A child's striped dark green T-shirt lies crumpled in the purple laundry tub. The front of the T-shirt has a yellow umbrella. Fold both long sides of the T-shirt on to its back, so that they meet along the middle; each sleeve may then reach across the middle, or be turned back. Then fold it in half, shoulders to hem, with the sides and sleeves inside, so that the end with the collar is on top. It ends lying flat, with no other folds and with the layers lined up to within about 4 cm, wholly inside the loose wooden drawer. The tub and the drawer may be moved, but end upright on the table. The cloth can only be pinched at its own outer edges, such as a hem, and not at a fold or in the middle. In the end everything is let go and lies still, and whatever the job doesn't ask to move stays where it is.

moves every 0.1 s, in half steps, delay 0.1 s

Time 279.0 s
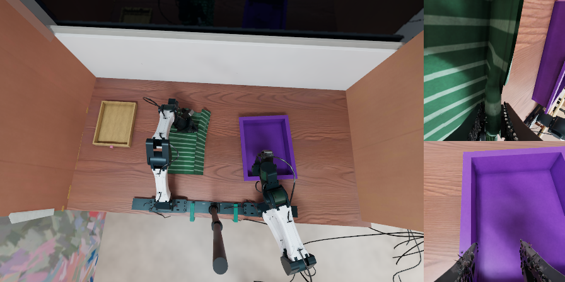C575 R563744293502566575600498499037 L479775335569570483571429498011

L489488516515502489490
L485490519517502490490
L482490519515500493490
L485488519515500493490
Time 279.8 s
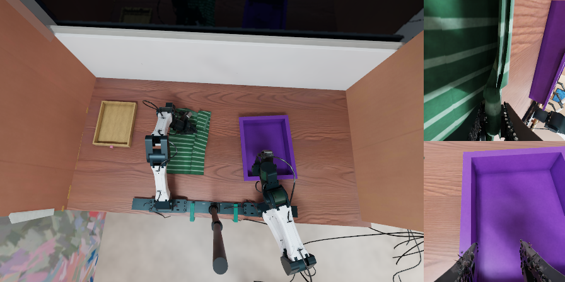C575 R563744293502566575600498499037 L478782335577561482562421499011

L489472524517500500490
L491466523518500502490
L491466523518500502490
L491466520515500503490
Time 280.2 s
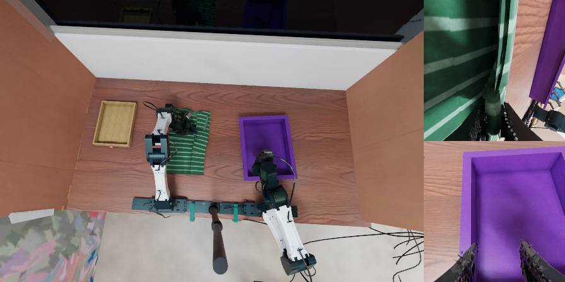C575 R563744293502566575600498499037 L477783335578560482560420499011

L491466520515500503490
L491468520515500503490
L494468520515500503490
L495468518515502503490
L497470515512502504490
L498478511509502501490
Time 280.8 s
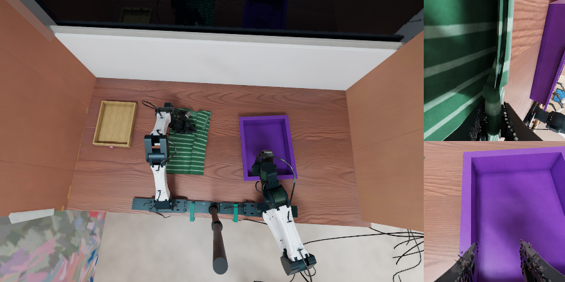C575 R563744293502566575600498499037 L476781337578561485561421496011

L498490503
hold
L498504496
L499504497
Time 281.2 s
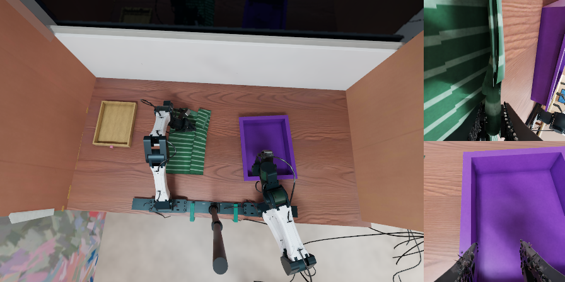C575 R563744293502566575600498499037 L476779339578561487561421492011

L499504497
L499502497
hold
hold
hold
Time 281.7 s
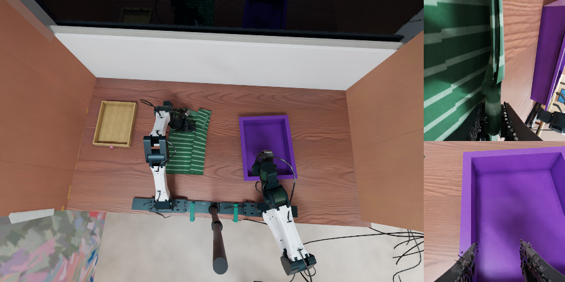C575 R563744293502566575600498499037 L476779338578561486561421492011

hold
L501504498
L474470502501500513528
L446436504502500526528
L432440511510498538520
L432460514517500546500
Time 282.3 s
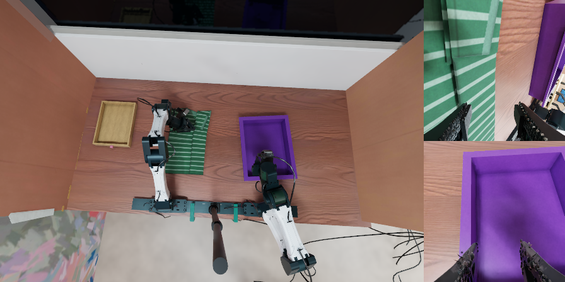C575 R563744293502566575600498499037 L472774338574566485566425495037

L439486504511500551500
L442504499505498552500
L439514497503496556500
L436516497505496557500
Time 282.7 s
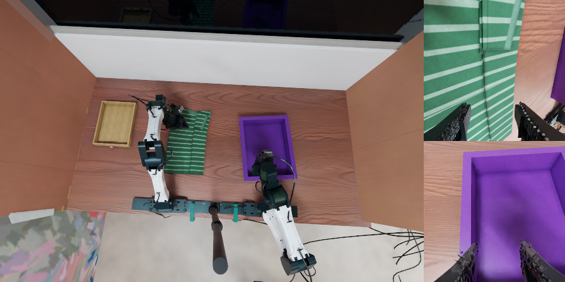C575 R563744293502566575600498499037 L462770339557582490581442489038

L436518495505496557500
L435522489502494557500
L453520487499494540500
L457518488498496538500
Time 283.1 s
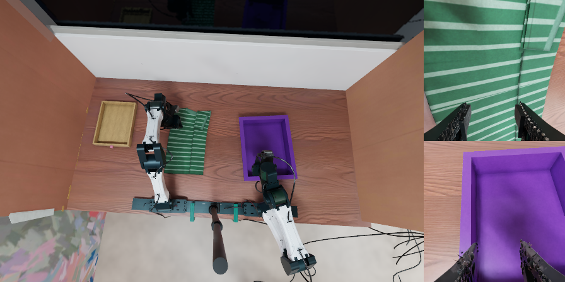C575 R563744293502566575600498499037 L452771340534594494593465489038

L462516488499496536500
L464514489501496537500
L476510489500496529500
L481508489500498524500
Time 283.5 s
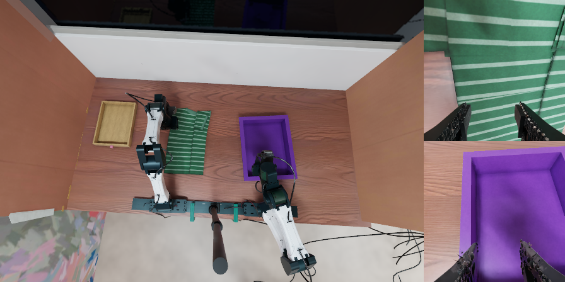C575 R563744293502566575600498499037 L446773339519598495597480489038

L482508490500498522500
L481508492500498522500
L483508493501498523500
L484508491501498523500
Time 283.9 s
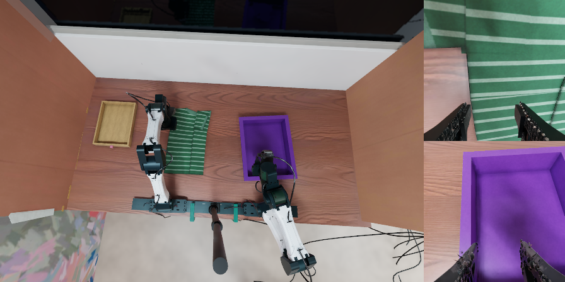C575 R563744293502566575600498499037 L443774339511599496599489490038

L485506490501496523500
L490504490500496517500
L496502492501498513500
L500502493500498507500
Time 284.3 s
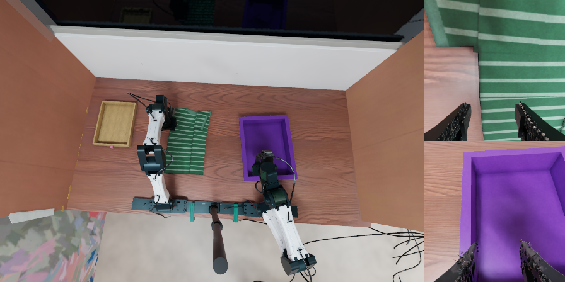C575 R563744293502566575600498499037 L441775339503600496599496490038

L503502492500498507500
L503502492
L505502493
L503500495
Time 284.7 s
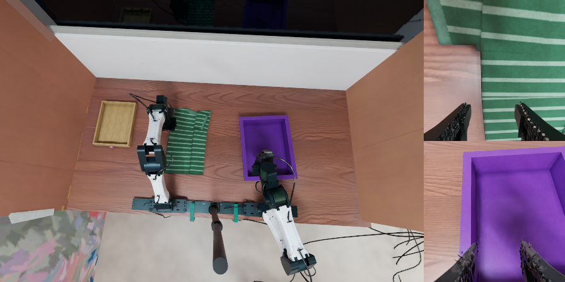C575 R563744293502566575600498499037 L440775339502600496599498490038

hold
hold
hold
hold
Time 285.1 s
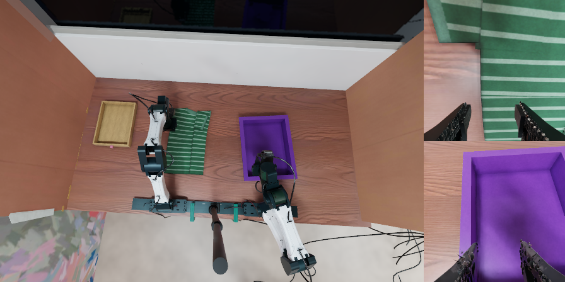C575 R563744293502566575600498499037 L441775338500600496600500491038

hold
L496526502
L492548504501502498500
L488558499
L492546494494504498500
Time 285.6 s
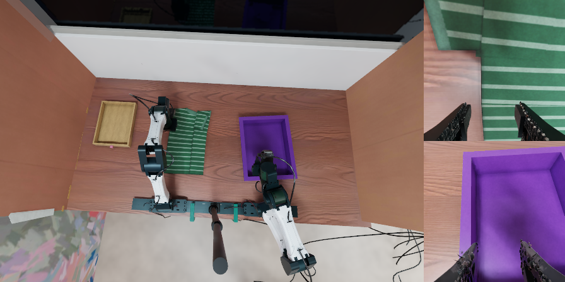C575 R563744293502566575600498499037 L440778339500600500600500491038

L492546494491504499500
L489550498492504497500
L487558494491504499500
L486564488488504499500
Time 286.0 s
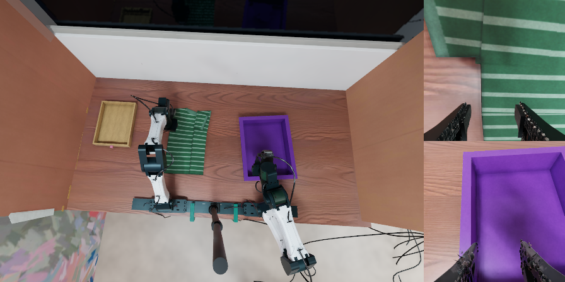C575 R563743293502566575600498499037 L440780341500600502599501490038

L486564488487502498500
L486562488487502498500
L484562489487502498500
L485560487487502498500
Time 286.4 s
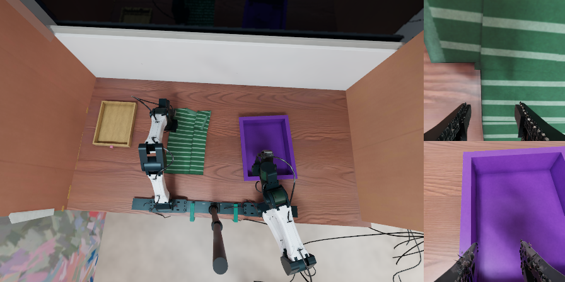C575 R563743293502566575600498499037 L440783341500600502599501489038

L485558487487502498500
L487552486488502499500
L489548488488502499500
L490544486488502499500
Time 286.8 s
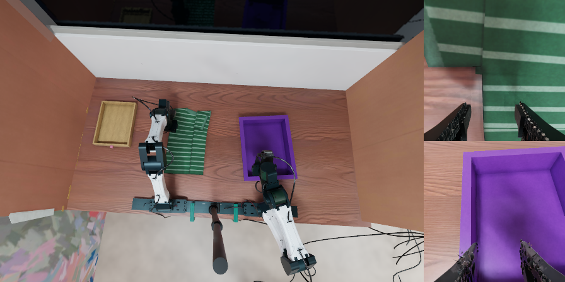C575 R563743293502566575600498499037 L439785341500600502599501488038

L489544488488502499500
L490544486488502499500
L490542486488500499500
L491536489489500498500
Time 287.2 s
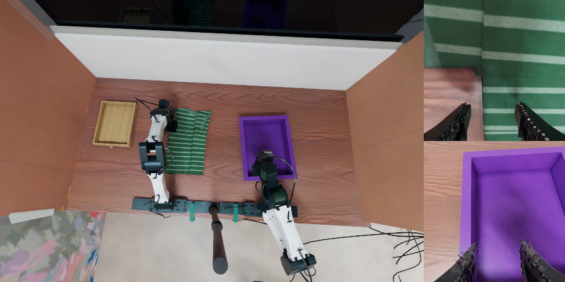C575 R563743293502566575600498499037 L439787341500600500599500488038

L493520493494500498500
L495510497
L497510498
L497510498
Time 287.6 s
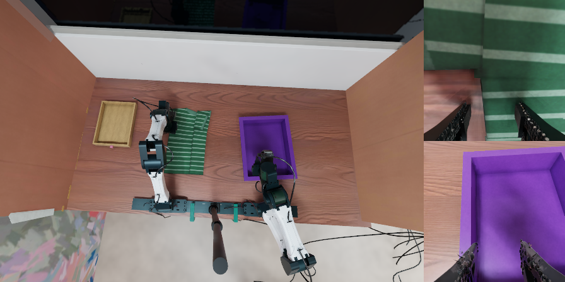C575 R563743293502566575600498499037 L438790340500600498599499487038

L497508498
L497508498
L497508498
L497508498
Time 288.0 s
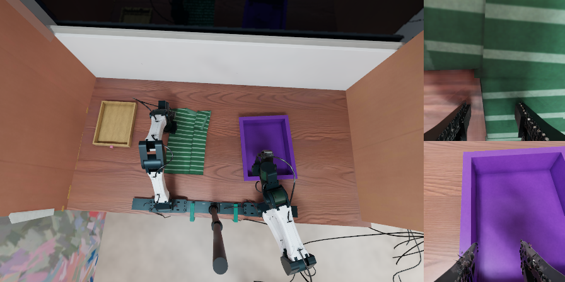C575 R563743293502566575600498499037 L438790340501600498599499488038

L497508498
L497508498
L497508498
L498508499
L497508498
L497508498497500501462
L497508498499500502462
L496510495498500503484
L506508495497502501490
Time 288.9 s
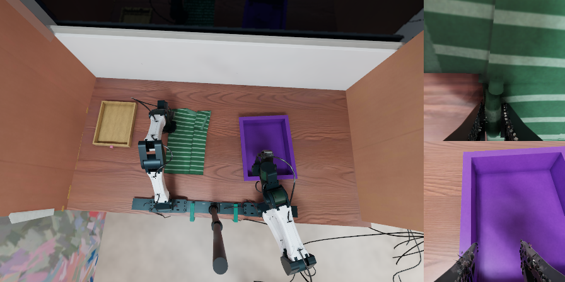C575 R563743293502566575600498499037 L437790340501600498599499488011

L506510495497502501490
L506508495497502501490
L506508495
L506508495
L506508495
L506508495
L506508495
L506508495
L506508495
L506508495
L506508495
L506508495
L506508495
L506508495
L506508495
L509460494
L513412495
L526370501502502504490
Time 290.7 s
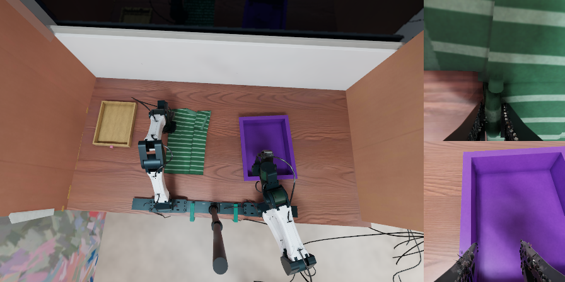C575 R563743293502566575600498499037 L437789338500600494599499488011

L538334526515502506490
L536364529521502505490
L547356527525500505490
L555340516523498509490
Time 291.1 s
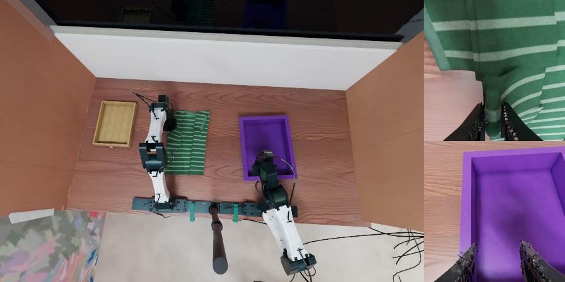C575 R563743293502566575600498499037 L440776337498599488599501487011

L547354520524498507490
L556368521528498512490
L560376508525498517490
L564402505526498530490
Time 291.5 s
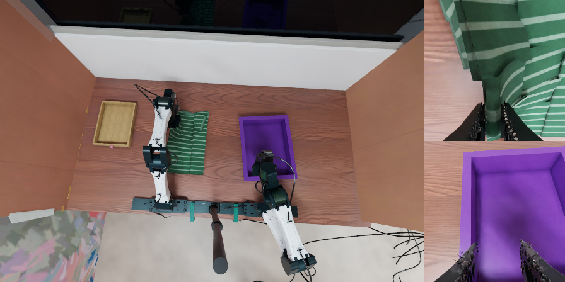C575 R563743293502566575600498499037 L447761337491599490599507486011

L569440506526498540490
L563474497520496548490
L554486496521494551490
L541504497520492552490
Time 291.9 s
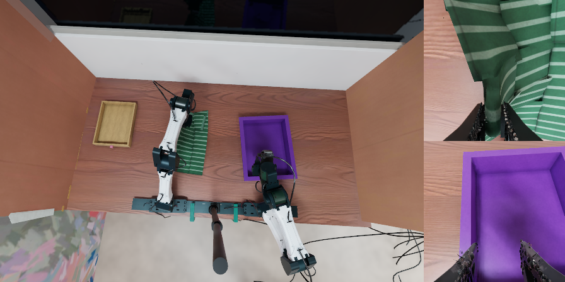C575 R563743293502566575600498499037 L459756338471596497595528483011

L533514498521492554490
L525526495520494555490
L522532496521494554490
L523532499521496546490
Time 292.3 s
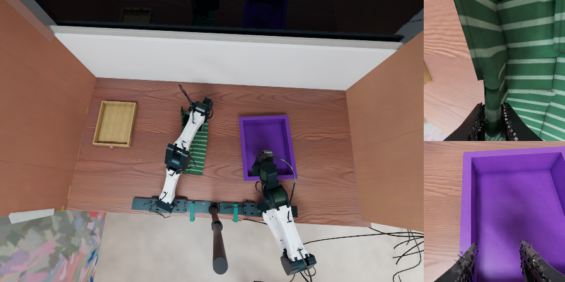C575 R563743293502566575600498499037 L465765337446584500583554483011

L520522502523496538490
L518510502522498528490
L512490504520498516490
L514486505519500511490
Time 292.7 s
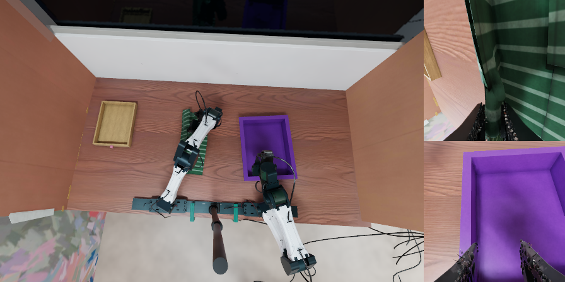C575 R563743293502566575600498499037 L468774336430571503570570485011

L515488503518500510490
L519496501513500509490
L520496499513502506490
L519492501514502505490
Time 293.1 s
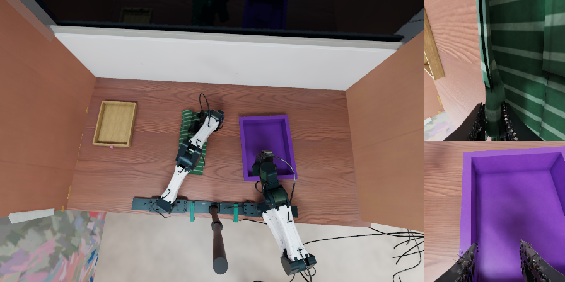C575 R563743293502566575600498499037 L469777336425566505565575487011

L518484505515502503490
L518488505515502503490
L519492504514502505490
L519486504513500502490
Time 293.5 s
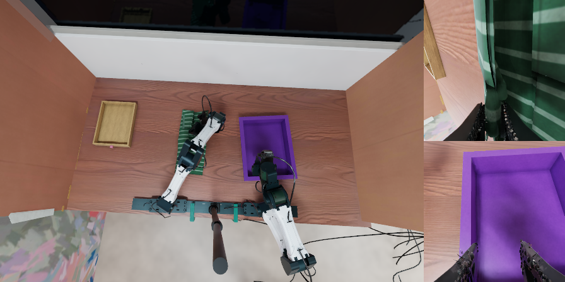C575 R563743293502566575600498499037 L470779335423563506562577487011

L518480505513500499490
L518476505512500496490
L518474505512500494490
L518472505512500494490
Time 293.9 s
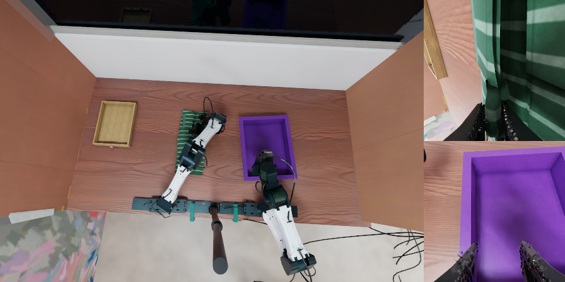C575 R563743293502566575600498499037 L470781335421561507560579488011

L518472505510500492490
L518474505509500494490
L514474505509500494490
L508478503506500495490
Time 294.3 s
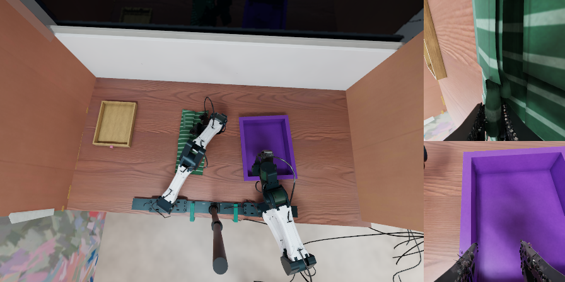C575 R563743293502566575600498499037 L471780336422561509561579489011

L504482501505500496490
L503482502
L502482501
L502488501
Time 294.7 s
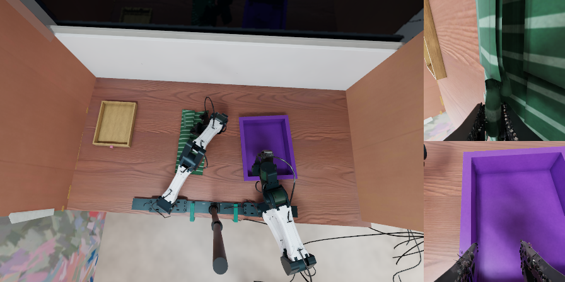C575 R563743293502566575600498499037 L472779336422562510561578491011

L500496500
hold
L499506497
L499504497
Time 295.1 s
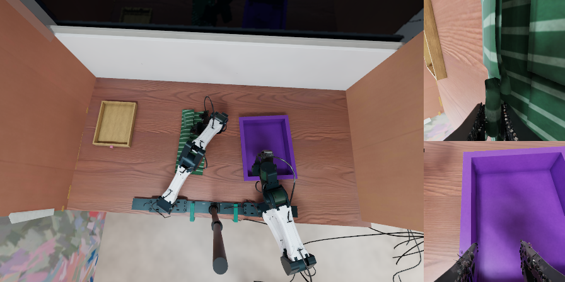C575 R563743293502566575600498499037 L472777336423563511562578492011

hold
hold
hold
L524468504501504484528
L546432510503510468528
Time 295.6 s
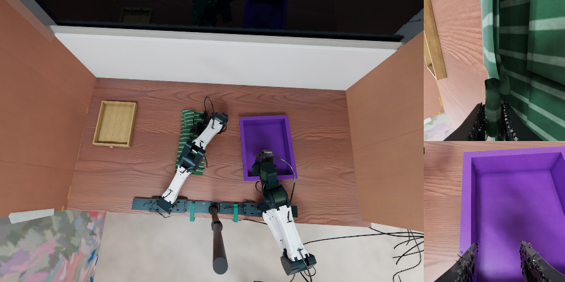C575 R563743293502566575600498499037 L472777336423563510562578491015

L547430520497518469520
L540442530493526475500
L524474531485534487500
L514500529478538492500
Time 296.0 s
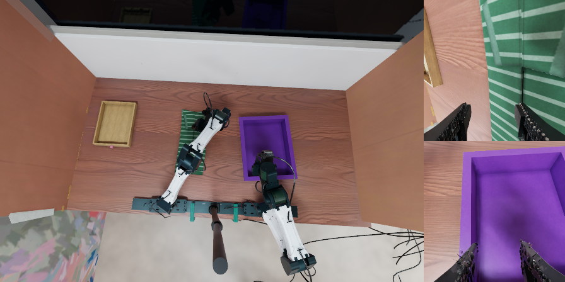C575 R563743293502566575600498499037 L478768339433573516571569486038

L512502532480544491500
L506500533482550490500
L497496532482552490500
L490496532480552494500
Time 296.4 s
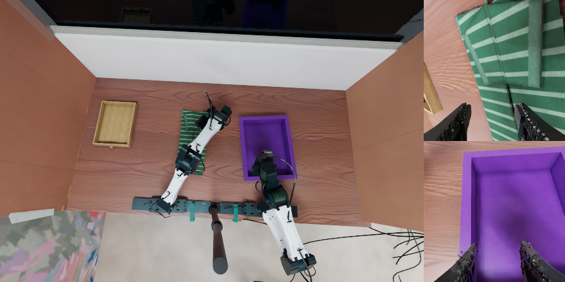C575 R563743293502566575600498499037 L482770345444578527571562468038

L490502532480552494500
L495508533480554494500
L496510531478554492500
L497508532480556494500
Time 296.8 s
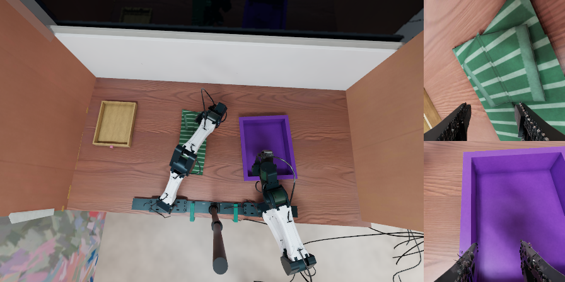C575 R563743293502566575600498499037 L482771351456583535565556449038

L499508533482556490500
L501508534482556490500
L503508534484556489500
L505508535485556487500
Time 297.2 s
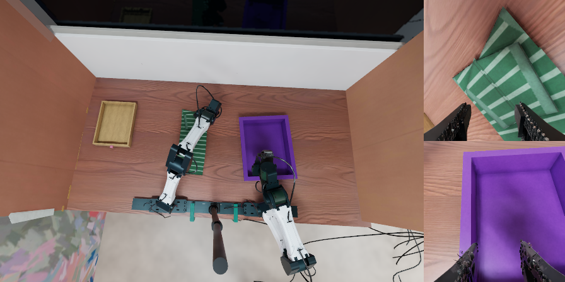C575 R563743293502566575600498499037 L482772358471587540553549431038

L508508535486556485500
L509510536487556486500
L512508540490554486500
L515508542493550485500
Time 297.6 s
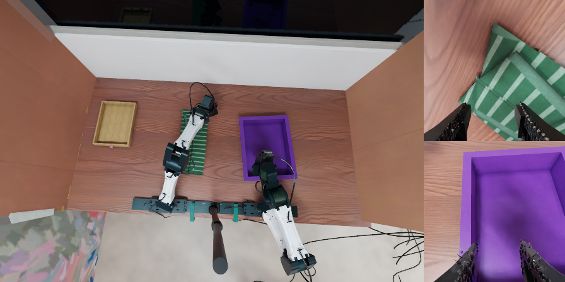C575 R563743293502566575600498499037 L482773363486591540537542417038

L514520536492544487500
L509534526491532492500
L508544520487528494500
L505542521490526493500
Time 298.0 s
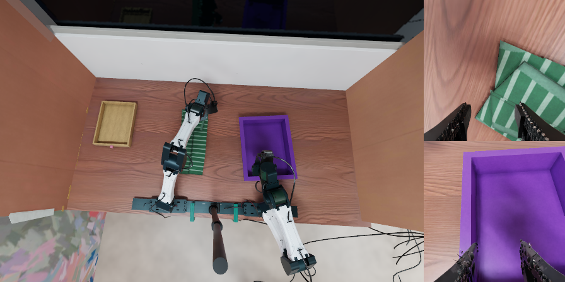C575 R563743293502566575600498499037 L484770368498591541523540411038

L503538524490526493500
L500538524490526493500
L501538520490522493500
L499538512492516494500
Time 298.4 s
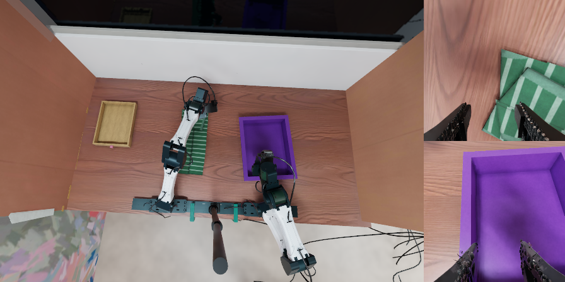C575 R563743293502566575600498499037 L485771371505592539515538409038

L498536506491510496500
L497534505492506497500
L494534508492504497500
L494536508494504498500
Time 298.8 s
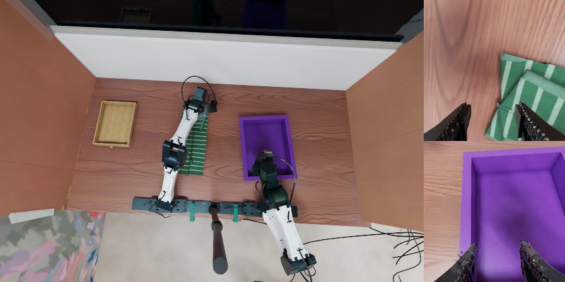C575 R563743293502566575600498499037 L486771371508592538511537408038

L492532504493502500500
L496520502
L502504501
L503496502
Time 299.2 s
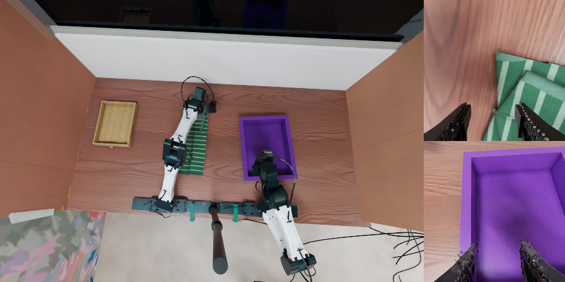C575 R563743293502566575600498499037 L485776372509594534510533406038

L502496501
hold
hold
hold
